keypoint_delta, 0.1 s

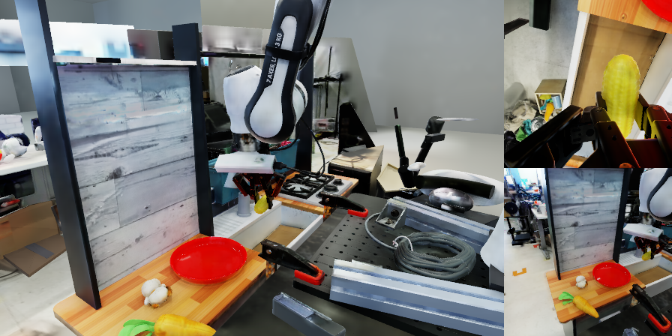R 31 328 756, 17 97 18, -93 10 35, 29. Camera 440, 0 29 96, 100 0 0

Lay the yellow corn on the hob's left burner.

R515510537466503517521496495
